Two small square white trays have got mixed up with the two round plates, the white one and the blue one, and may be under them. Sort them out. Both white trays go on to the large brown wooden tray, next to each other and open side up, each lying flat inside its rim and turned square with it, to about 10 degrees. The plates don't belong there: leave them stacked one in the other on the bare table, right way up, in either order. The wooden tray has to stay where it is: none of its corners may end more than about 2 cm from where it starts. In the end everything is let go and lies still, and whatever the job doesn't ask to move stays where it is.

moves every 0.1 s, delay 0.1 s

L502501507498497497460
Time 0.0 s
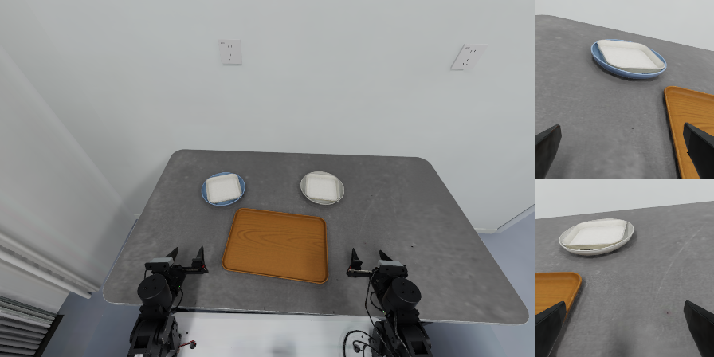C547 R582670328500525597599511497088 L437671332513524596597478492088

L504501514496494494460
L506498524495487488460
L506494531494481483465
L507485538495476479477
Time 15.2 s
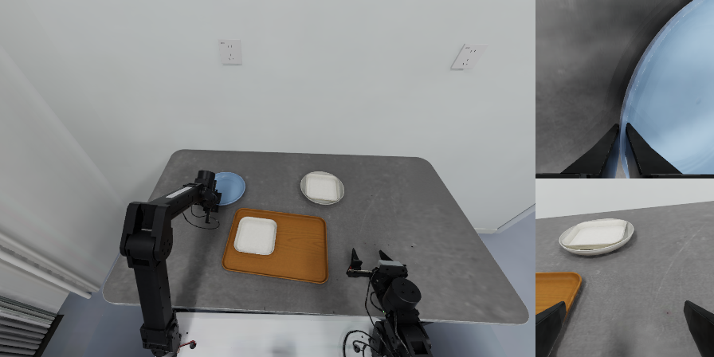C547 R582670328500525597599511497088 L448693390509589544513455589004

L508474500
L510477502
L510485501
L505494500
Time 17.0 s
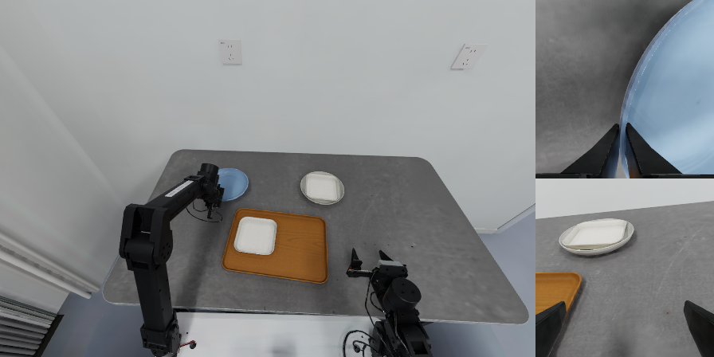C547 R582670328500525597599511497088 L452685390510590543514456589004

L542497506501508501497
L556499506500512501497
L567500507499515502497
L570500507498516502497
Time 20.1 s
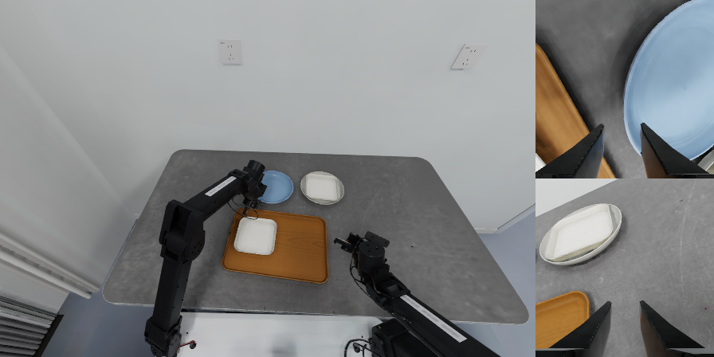C547 R575672346514545588588535468021 L492681388521590539542456580026

R491505537488524524500 L455488451501491501500
R491508535487523524500 L456489453502491500500
R490509534486523523500 L456490453502491499500
R489509534485523523500 L456490452502491500500
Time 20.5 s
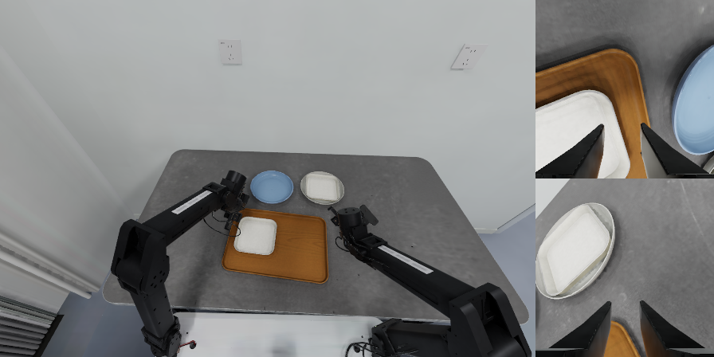C547 R571672362520562576562552441021 L475675369517589542533455583026

R489510534485523523500 L456490452502491500500
R490511533485522523500 L456490451502491500500
R489511531484522523500 L455491450501491500500
R489511530484522523500 L456492450501491500500
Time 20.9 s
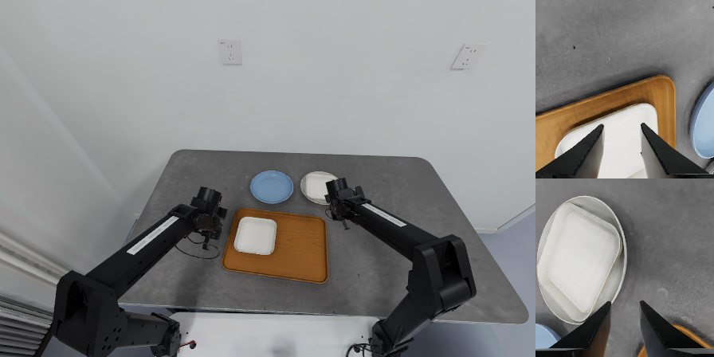C547 R566673377517578560527554421021 L458670351513587547523451584026

R490513526485519520500 L462494456500493501500
R492514521486517517500 L469496461499495501500
R495517515489513512500 L477499470499497500500
R498519511491510508500 L483500475
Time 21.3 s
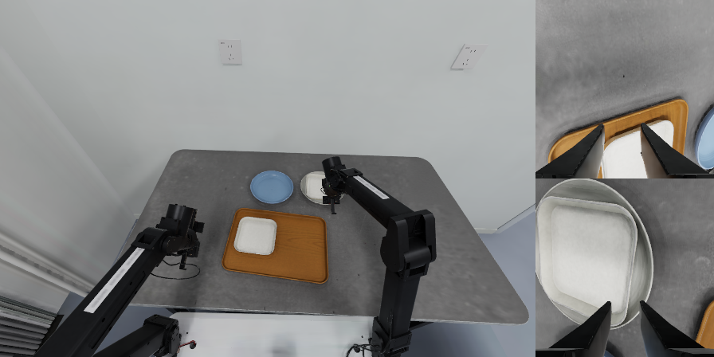C547 R561675390507589545496546411021 L444666337508586550515449585026

R500515504494506504500 L492501486
R502510499496503501500 L498502493
R502506497497501500500 L500503497
R502506498 L500502497
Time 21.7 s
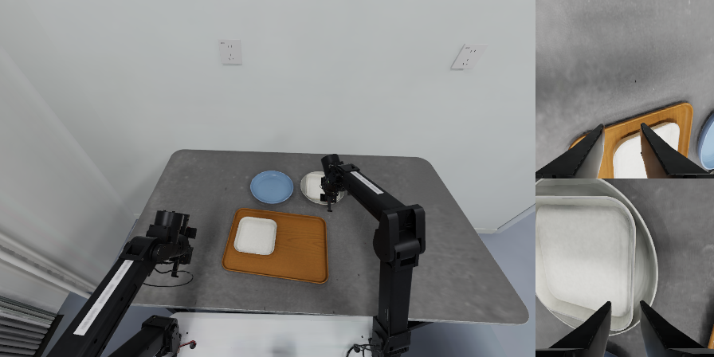C547 R560678392504591541488541410021 L441665333508586550515449585026

R503506498 L500502497
R503506498 L500502497
R503507497 L500502497
R503507497 L500502498
R503507497 L500502498
R503507498 L500502498
R503507498 L500501499
R502507497
R502507497
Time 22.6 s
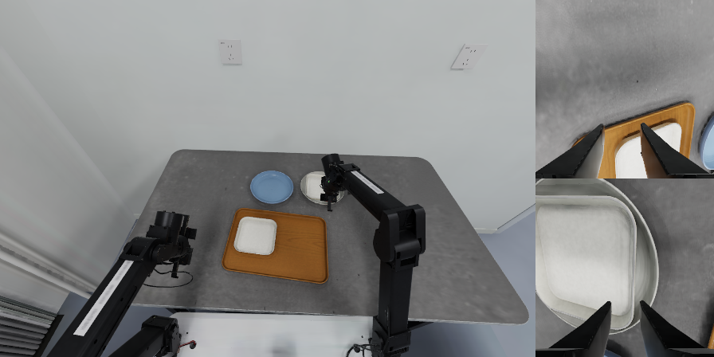C547 R560677392504591541487541410021 L441666332508587549515450585026

R502507497
R502507497
R503516500
R504523503499501499500
R504530508
R504531512501502499500
R503525511
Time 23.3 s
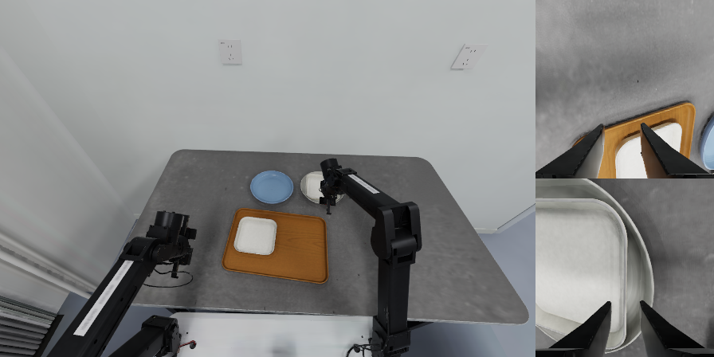C547 R561686393505592539487540409021 L441666332508587549515450585026

R503518508
R503508505
R503504503
R503502502
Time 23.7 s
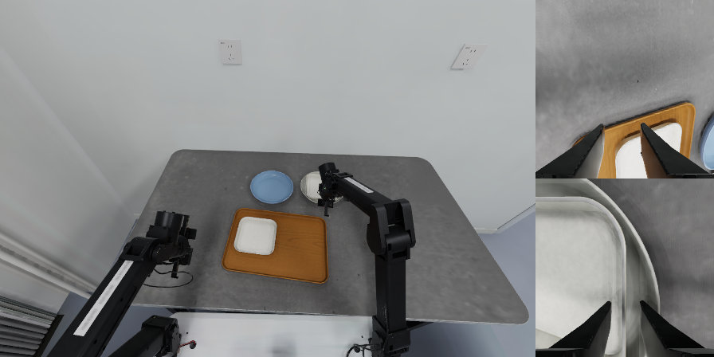C547 R561691395505592540486540409021 L441666332508587549515450585026

R503502501
R503502501
R503502501
R503502501
R503502501
R503502501
R503502501
R502501501
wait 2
